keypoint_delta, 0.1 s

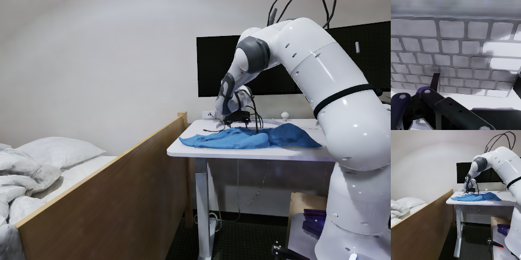R 247 291 1160, 25 86 44, -95 13 28, 88. Camera 300, -1 24 97, 100 5 0

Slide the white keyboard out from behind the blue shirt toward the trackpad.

R521497494500500498500503494
